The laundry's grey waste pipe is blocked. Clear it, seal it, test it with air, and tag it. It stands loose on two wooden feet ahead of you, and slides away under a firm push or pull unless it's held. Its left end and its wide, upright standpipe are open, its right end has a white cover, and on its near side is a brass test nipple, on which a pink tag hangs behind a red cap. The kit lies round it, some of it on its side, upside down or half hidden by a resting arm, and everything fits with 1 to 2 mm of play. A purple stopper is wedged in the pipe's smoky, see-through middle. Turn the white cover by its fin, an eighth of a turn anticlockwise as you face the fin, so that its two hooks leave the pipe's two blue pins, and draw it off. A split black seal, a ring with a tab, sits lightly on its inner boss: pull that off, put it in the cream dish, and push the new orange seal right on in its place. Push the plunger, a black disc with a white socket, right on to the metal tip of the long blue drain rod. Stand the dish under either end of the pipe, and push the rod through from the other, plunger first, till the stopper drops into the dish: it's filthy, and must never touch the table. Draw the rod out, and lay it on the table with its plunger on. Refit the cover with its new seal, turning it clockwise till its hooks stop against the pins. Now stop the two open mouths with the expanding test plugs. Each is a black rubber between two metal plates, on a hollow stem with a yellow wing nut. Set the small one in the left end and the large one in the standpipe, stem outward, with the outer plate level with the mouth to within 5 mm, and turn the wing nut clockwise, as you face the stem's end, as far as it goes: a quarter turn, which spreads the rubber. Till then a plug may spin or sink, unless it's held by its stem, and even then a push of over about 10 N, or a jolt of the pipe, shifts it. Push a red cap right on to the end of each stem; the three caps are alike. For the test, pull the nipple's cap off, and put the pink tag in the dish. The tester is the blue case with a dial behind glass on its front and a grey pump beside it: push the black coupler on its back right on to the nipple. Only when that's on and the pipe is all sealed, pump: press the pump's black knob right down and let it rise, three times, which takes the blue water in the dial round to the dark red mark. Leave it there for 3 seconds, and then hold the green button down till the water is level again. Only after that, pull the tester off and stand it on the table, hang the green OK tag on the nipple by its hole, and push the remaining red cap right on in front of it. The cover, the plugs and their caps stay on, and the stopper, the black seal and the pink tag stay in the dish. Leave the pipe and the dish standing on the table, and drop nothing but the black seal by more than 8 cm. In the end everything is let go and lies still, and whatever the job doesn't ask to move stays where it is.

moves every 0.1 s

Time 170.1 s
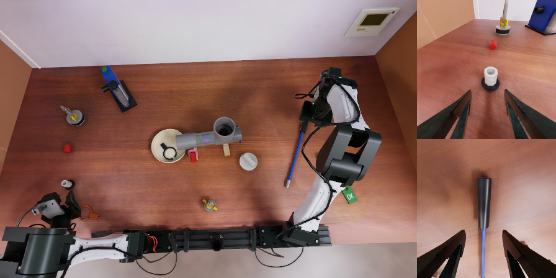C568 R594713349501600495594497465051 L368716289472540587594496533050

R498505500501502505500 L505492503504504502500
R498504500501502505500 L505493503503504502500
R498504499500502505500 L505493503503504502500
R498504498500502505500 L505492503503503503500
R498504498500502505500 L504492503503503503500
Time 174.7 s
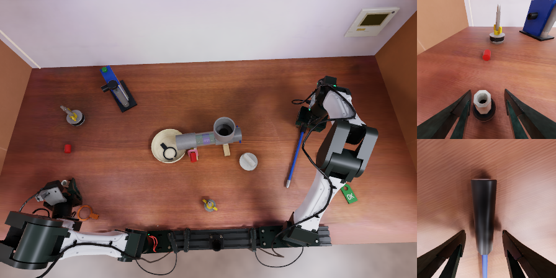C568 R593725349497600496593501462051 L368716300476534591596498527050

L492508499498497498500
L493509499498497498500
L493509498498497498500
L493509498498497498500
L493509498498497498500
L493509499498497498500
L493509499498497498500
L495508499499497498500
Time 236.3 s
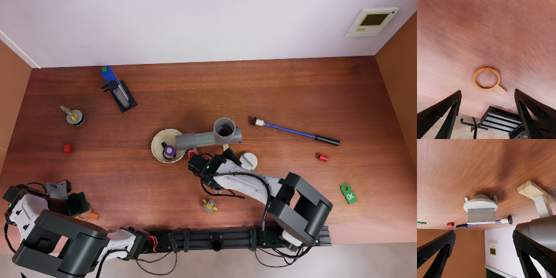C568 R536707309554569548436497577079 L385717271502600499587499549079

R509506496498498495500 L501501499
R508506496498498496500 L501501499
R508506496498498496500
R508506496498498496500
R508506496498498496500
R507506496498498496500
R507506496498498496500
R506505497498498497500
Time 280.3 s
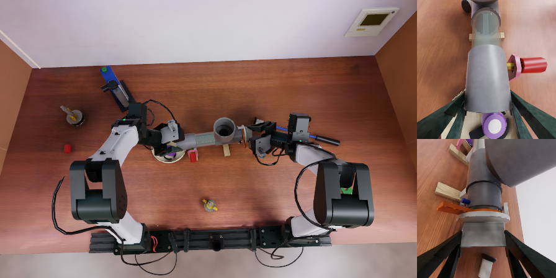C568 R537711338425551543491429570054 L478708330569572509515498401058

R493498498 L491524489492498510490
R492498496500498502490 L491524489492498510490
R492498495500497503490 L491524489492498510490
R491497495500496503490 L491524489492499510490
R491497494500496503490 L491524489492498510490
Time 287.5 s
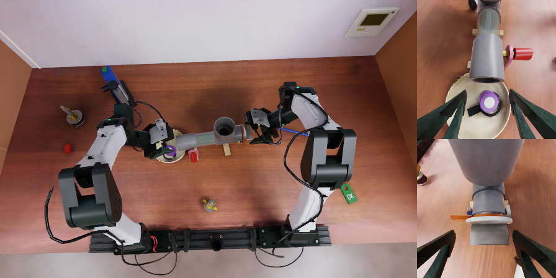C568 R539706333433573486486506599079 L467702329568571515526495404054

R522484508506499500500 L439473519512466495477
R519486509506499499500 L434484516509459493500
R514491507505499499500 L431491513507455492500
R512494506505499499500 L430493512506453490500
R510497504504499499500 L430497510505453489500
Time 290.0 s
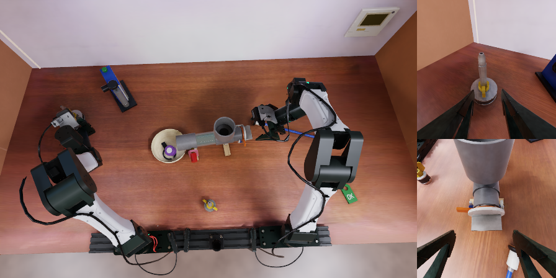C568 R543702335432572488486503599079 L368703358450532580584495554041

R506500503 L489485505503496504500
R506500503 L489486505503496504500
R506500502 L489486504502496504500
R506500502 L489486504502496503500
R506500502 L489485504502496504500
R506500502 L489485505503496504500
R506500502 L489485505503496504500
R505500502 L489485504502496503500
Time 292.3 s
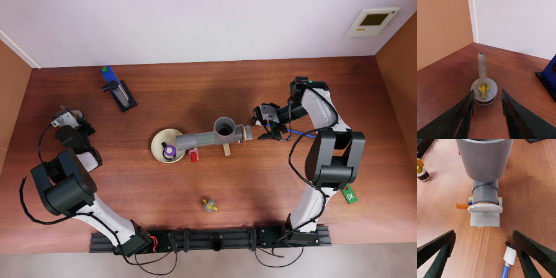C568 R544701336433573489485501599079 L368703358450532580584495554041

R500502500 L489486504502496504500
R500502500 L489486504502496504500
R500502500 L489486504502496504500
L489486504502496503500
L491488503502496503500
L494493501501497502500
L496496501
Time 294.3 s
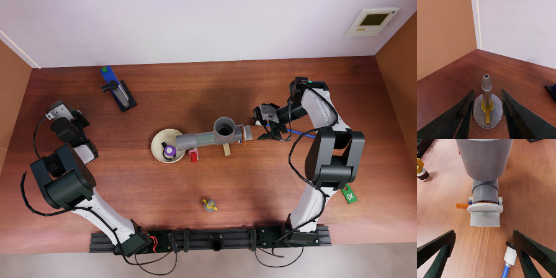C568 R544701336433573489485501599079 L361700364446528579582497557041

L494504507
L494504506
L495504505
L496504504
L496504503
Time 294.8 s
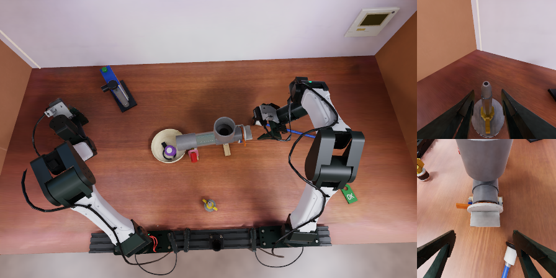C568 R544701336433573489485501599079 L360701367446528579582497557041

L497504502
L498503501
L498503500
L499503500
L499503499
L499503499
L499503499
L499503499
L499503499
L499503500
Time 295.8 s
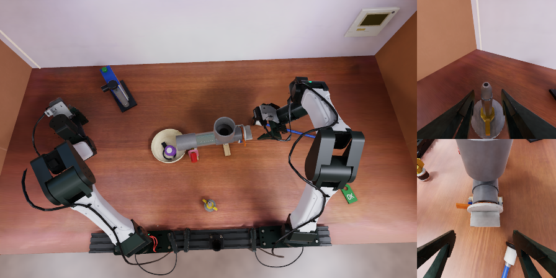C568 R544701336433573489485501599079 L359701367446528579582497558041

L499502500
hold
hold
hold
R495489499501500503500 L499499500501500500466
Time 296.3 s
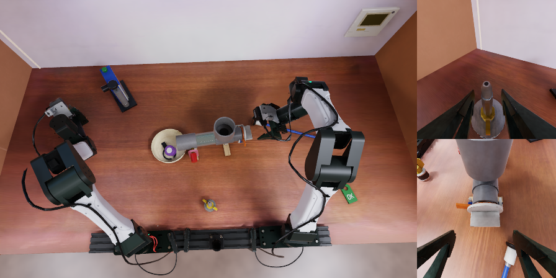C568 R544701336433573489485501599079 L359702367446529579582497558032

R490479499501500507500 L499500500501500500466
R482460498500501513500 L499500500501500500485
R476443500501501518500 L499499500501500500494
R470435500502501523463 L500500500501500500494
R464433499503501526463 L500499500501500500494
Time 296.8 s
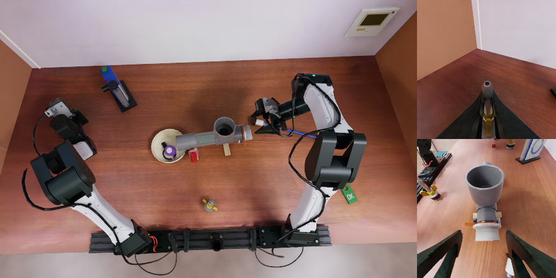C568 R539688334422561487487505599052 L359702367445529579581497558014

R467448497502500522482 L499488500502500501490
R472461495502499517500 L499476501503500502490
R482473496503499511500 L503473499502502501490
R488480498504499507500 L508469497501503501490
R492484498504499504500 L522458496502509501490
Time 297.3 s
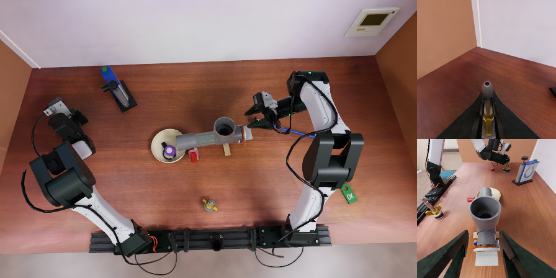C568 R532680334414548486486504599043 L360702367446533578582497558014

R493485498503499503500 L534448496504515502490
R494486497503499503500 L554439494506523504490
R494487498503499503500 L569433494508529505490
R494488497503499502500 L579435491508532505490
R494488498503499502500 L582440489508533504490
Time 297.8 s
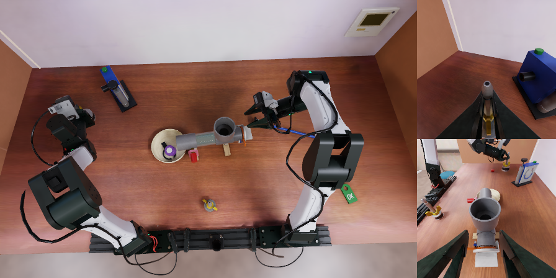C568 R531679334413548486486503599043 L380689363468534588593495536014

R494488497502500502500 L582445487507533504490
R494488497502499502500 L582447485507533504490
R494488497502499502500 L582447484507533504490
R494488498503499502500 L582447483508533504490
R494489498503500502500 L580444484509533504490
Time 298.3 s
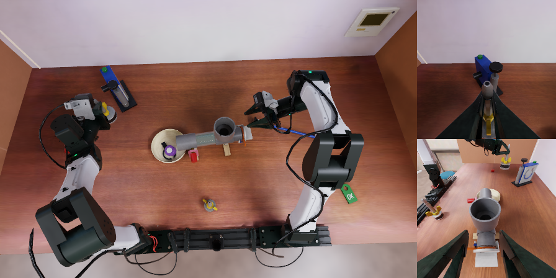C568 R531679334413548486486503599043 L409675359502533594600494500014

R494489498503499502500 L579441484510533504490
R494489497502499502500 L578444483510533504490
R494489497502499502500 L577443482511533504490
R494489497502500502500 L577440483511532503490
R494489497502499502500 L576435482513532503490
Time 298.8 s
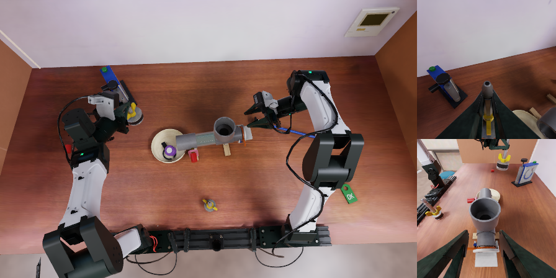C568 R531679334413548486486503599043 L439666354537535586593491464014

R494489497502499502500 L575436483513532502490
R494489497503499502500 L574440482512532501490
R494489497502500502500 L574442480511532501490
R494489497502500502500 L574442478511532500490
R494489497502499502500 L574448478512532500490
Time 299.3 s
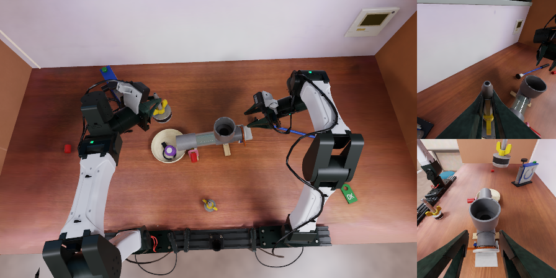C568 R531679334413548486486503599043 L469652348566534567573491432014

R494489497502499502500 L573458477512532499490
R494489497503499502500 L572477478509532498490
R494489497502499502500 L570490478507532498490
R494489497502499502500 L570496477506531497490
R494489497502500502500 L569496476507531497490
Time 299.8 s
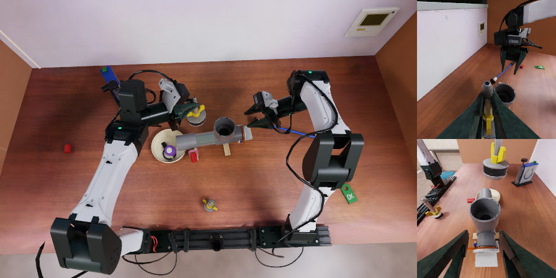C568 R531679334413548486486503599043 L499653342586533538543492410014

R494489497503499502500 L564494477507529496490
R494489497503499502500 L558494480508527496490
R494489497503499502500 L540495485507520495490
R494489497502499502500 L527496488507515495490
R494489497502499502500 L513493491506510495490
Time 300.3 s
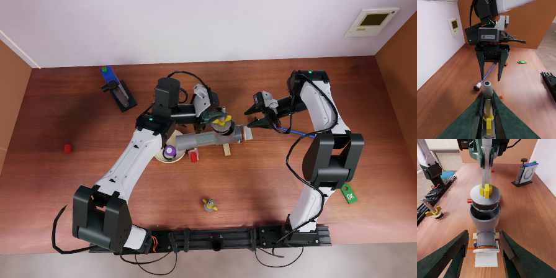C568 R531679334413548486486503599043 L517660337593533518521492403014

R494489497502499502500 L507491491506508495490
R494489498503500502500 L504491491505506496490
R494489498503499502500 L503491490504506496490
R494489497502499502500 L503491490503506496490
R494489497502499502500 L503491490503506496490
R494489497502500502500 L503491489503506496490
R494489497502500502500 L503491489503506496490
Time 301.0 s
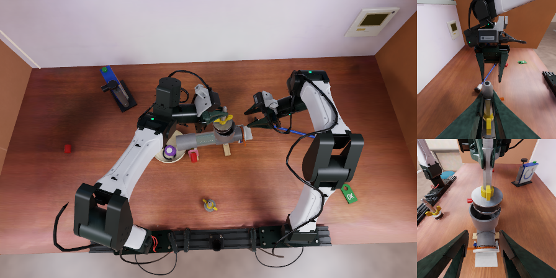C568 R531679334413548486486503599043 L518660338593532517520495402014

R494489497502499502500 L503491489502506496490
R494489497502499502500 L503491489502506496490
R494489497503499502500 L503491489502506496490
R494489497502499502500 L503491489502506496490
R494489497502499502500 L503491489502506496490
R494489497502499502500 L503491489502506496490
R494489497502500502500 L502492490502505497490
R494489497503499502500 L501494491502504498490
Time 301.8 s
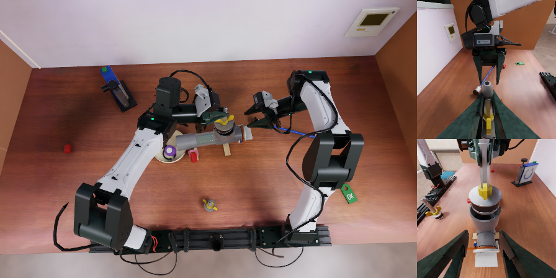C568 R531679334413548486486503599043 L519658337595529514516495401014

R494489497502499502500 L501495494
R494489497503499502500 L500496495
R494489497502500502500 L500496495
R494489497502500502500 L500497496
R494489497502499502500 L499497496
R494489497503499502500 L499497496
R494489497503499502500 L499497496
R494489497502500502500 L499497496
R494489497502500502500 L499497496
R494489497502499502500 L499497497
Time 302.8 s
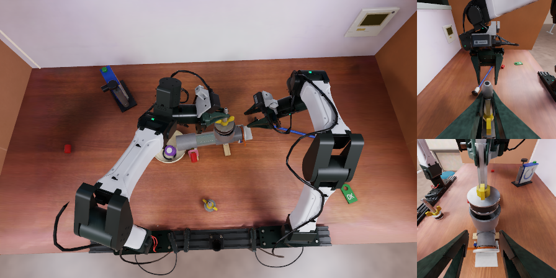C568 R531679334413548486486503599043 L519658336595529513515495401014

R494489497502499502500 L499496497
R494489497503499502500 L499495498
R494489497503500502500 L499495498
R494489497502500502500 L499495498
R494489497502499502500 L499495498
R494489497502499502500 L499495498
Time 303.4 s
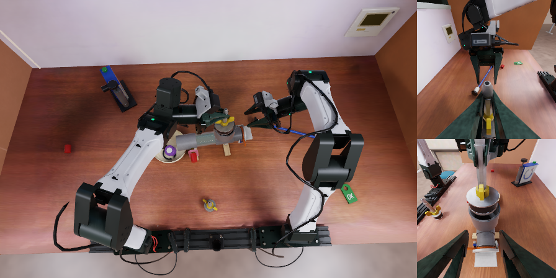C568 R531679334413548487486503599043 L519659335595529513515495401014

R494489497502499502500 L500495498
R494489497502499502500 L499494498
R494489497502500502500 L500495499
R494489497502500502500 L500496499
R494489497502499502500 L500497499
R494489497502499502500 L500497500
R494489497502499502500 L501497500
R494489497502499502500 L501496501501499500490
R494489497502500502500 L502498502
R494489497502500502500 L503500502
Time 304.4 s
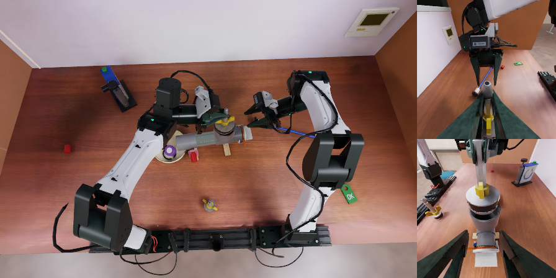C568 R531679334413548486486503599043 L519657335595528513514497401014

R494489497502499502500 L502503502
R494489497502499502500 L501507501
R494489497502499502500 L500507502
R494489497502500502500 L500505502
R494489497502499502500 L501503503
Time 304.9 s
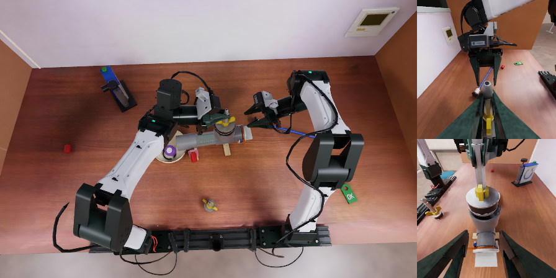C568 R531679334413548486486503599043 L519658335595528513514498401014

R494489497502499502500 L501503503
R494489497502499502500 L501503503
R494489497502500502500 L500503503
R494489497502500502500 L500503503
R494489497502499502500 L500503503
R494489497502499502500 L500503503
R494489497503499502500 L500503503
R494489497502500502500 L500503503
R494489497502500502500 L500503502
R494489497502499502500 L500503502
R494489497502499502500 L500502501
R494489497503499502500 L500502501
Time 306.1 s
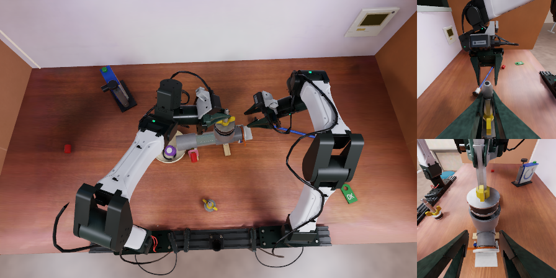C568 R531679334413548486486503599043 L519659335595528514515498401014

R494489497502500502500 L500502501
R494489497502499502500 L500502501
R494489497502499502500 L500502501
R494489497502499502500 L500502501
R494489497502500502500 L500502501
R494489497502500502500 L500502501
R494489497502499502500 L500502501
R494489497502499502500
R494489497503499502500 L500502500
R494489497502500502500
R494489497502500502500
R494489497502499502500
R494489497502499502500
R494489497503499502500
R494489497502500502500
R494489497502500502500
R494489497502499502500
R494489497502499502500
R494489497503499502500
R494489497502500502500 L501501501
R494489497502500502500 L501502501
R494489497502499502500 L501505501
R494489497502499502500 L501507501
R494489497503499502500 L501510500
R494489497502499502500 L501511500
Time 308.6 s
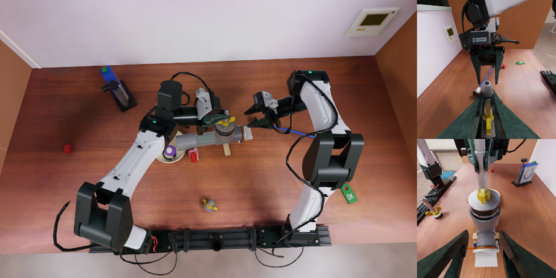C568 R531679334413548486486503599043 L519660336595528514515498401014

R494489497502500502500 L501512500
R494489497502500502500 L501512500
R494489497502499502500 L501510500
R494489497502499502500 L501509500
R494489497503499502500 L501509500
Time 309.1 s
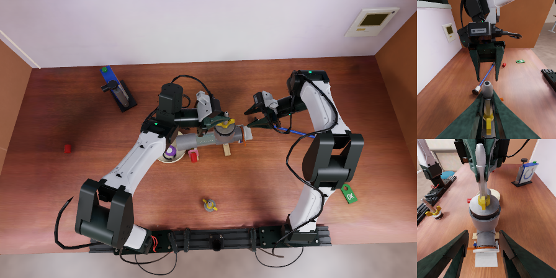C568 R531679334413548486486503599043 L519664336595528514515498401014

R494489497502499502500 L500509500
R494489497502500502500 L500509500
R494489497502500502500 L501509500
R494489497502499502500 L501507500
R494489497502499502500 L501506500
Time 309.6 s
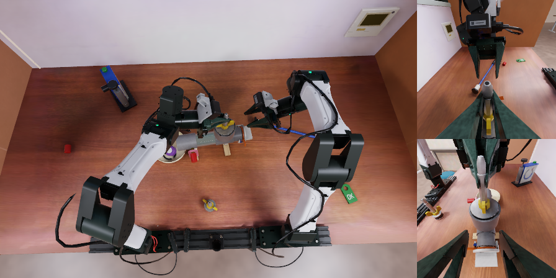C568 R531679334413548486486503599043 L519666336595528514515498401014

R494489497503499502500 L501503500
R494489497502499502500 L501502500
R494489497502500502500 L500502500
R494489497502500502500 L500502500
R494489497502499502500 L501502500
R494489497502499502500 L501502500
R494489497503499502500 L500502500
R494489497502500502500 L500502500
R494489497502500502500 L501502500
R494489497502499502500 L501502500
R494489497502499502500 L500502500
R494489497503499502500 L501502500
R494489497502499502500 L501502500
R494489497502500502500 L500502500
R494489497502500502500 L500502500
R494489497502499502500 L501502500
R494489497502499502500 L501502500
R494489497503499502500 L501502500
R494489497502500502500 L500502500
R494489497502499502500 L500502500
R494489497502499502500 L501502500
R494489497503499502500
R494489497502499502500
R494489497502500502500
R494489497502500502500
R494489497502499502500
R494489497502499502500
R494489497503499502500
R494489497502500502500
R491490497
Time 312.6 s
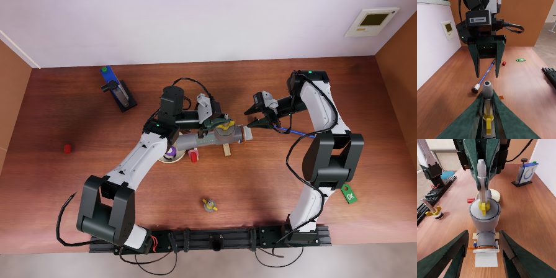C568 R531679334413548486486503599043 L520667336595528514515497401014

R488491497501500502500
R482493495499500502500
R479495493497500502500
R482494491497500502500
R484493491497500502500
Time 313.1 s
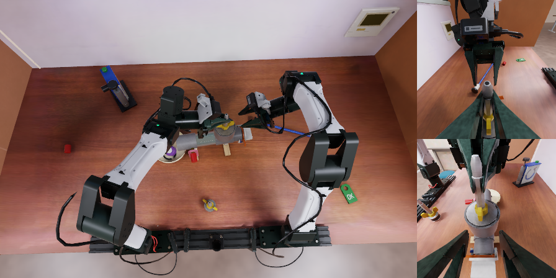C568 R527681335414548485485503599043 L520667336595528514515497401014

R485492491
R484492491
R485491490
R487489490500500503500
R488488490502500503500
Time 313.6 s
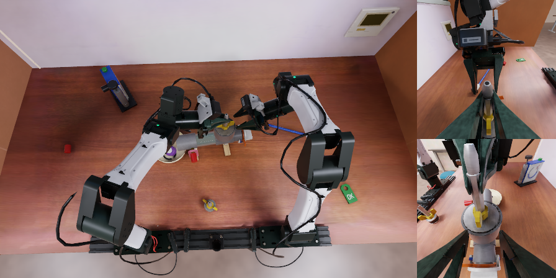C568 R523684334414548485485504599043 L520667336595528514515497401014

R487489490503500503500
R489487490502500502500
R491486490
R491487491
R493488492
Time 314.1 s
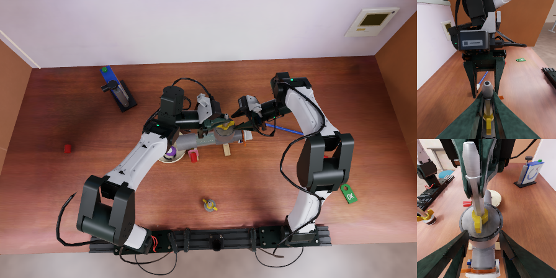C568 R521684334414548486485503599043 L520667336595529514515497401014

R494488491
R494488491
R495488491
R495488492
R495488492
R495488492
R495488492
R495488492
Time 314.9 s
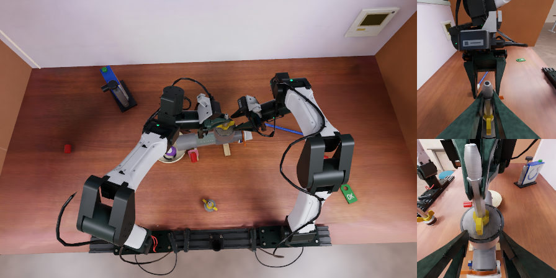C568 R520684333414548485485503599043 L520667336595529514515497401014

R496489493
R497492496
R498496498
hold
hold
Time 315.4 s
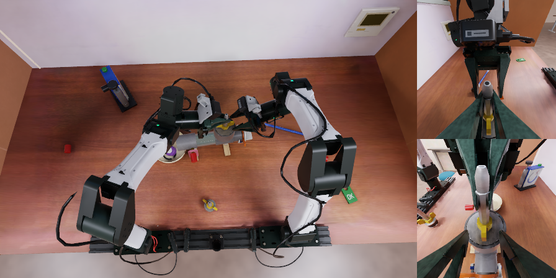C568 R520681332413547486485502599043 L520667336595529514515497401014

R499499499500499501460
R499499499500499502460
R499500500501499502482
R499500500501499501495
R499500500500500501495
R499500500499500501495
R499500499496504501495
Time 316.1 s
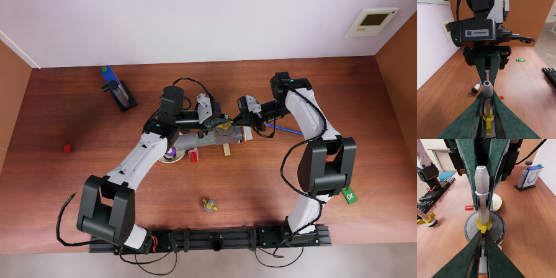C568 R520681332413547486485501599006 L520667336595529514515497401014

R499500499493508501495
R500502497490514499495
R501502496488519498495 L500499499
R502503496488523498495 L500498499
R502504496489525498495
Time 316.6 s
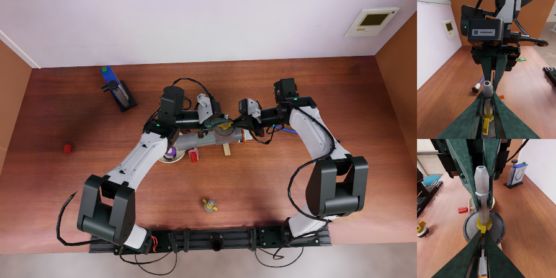C568 R519682332412547504505501600006 L520668336595529515516498401014

R503505497489526498495 L500498499
R503506499490527497495 L500498499
R504506500491528497495 L500498499
R505506501493529497495
R505506503494529498495
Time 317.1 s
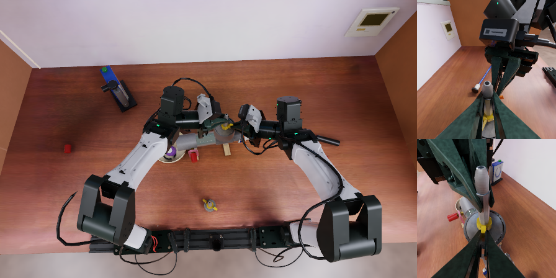C568 R518681330417547531535501594006 L520667336595529514515498401014

R506507504495530498495
R507506505495530498495
R508506506496531498495
R508506507498531498495
R509506507498532497495
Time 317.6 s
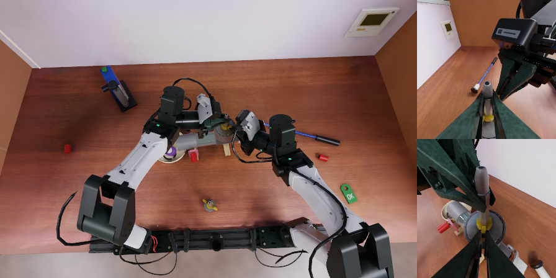C568 R516681329431547555563501578006 L520667336595528514515497401014

R510505507499532497495
R511505507500532497495
R512504508501532497495
R512504507501532497495
R511503509501531497495
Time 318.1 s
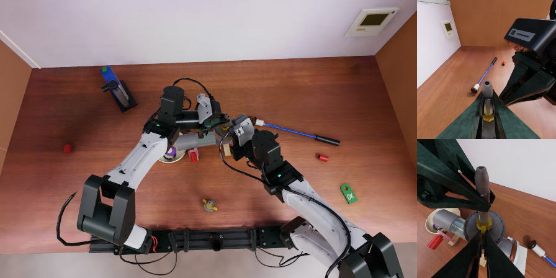C568 R514681329452548574584501554006 L520667336595528514515496401014

R509502511501532496495
R509502510501531496495
R508500509502531497495
R506500509502530497495
R504500508502527497495
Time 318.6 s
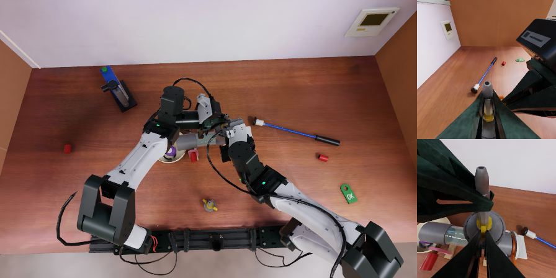C568 R512681329477547585597501526006 L520667336595528513515497401014

R505500508502521497495
R504500507501515496495
R501501506500510495495
R499502506500508494495
R497502505500506494495
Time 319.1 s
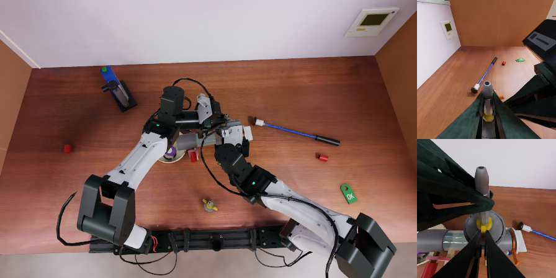C568 R512681330487548587599501514006 L520667336595528513515497401014

R498502505500505494495
R498503506500504495495 L500500500
R499502506500503495495
R499503506500503495495
R499503506500503495495
R499503506500503495495
R498502506500503495495
R499502506500503495495
R499502506500502495495
R498503506500502495495
R503502505501503496495 L500502500500499500523
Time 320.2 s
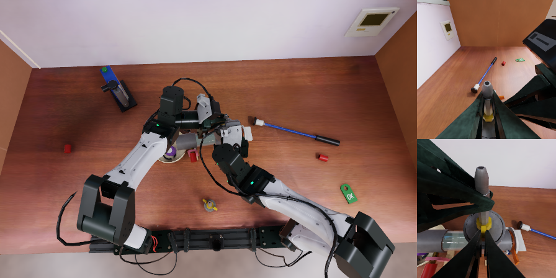C568 R511681330489548587599500512006 L520667336595528513515497401017

R508502505501505497495 L500503499500499500523
R508502503501504497521 L496499496500500500517
R508501501501504496521 L491497494499500500500
R510498496501505497515 L484490493502501499500
R511495491501506497500 L479486494504502499500
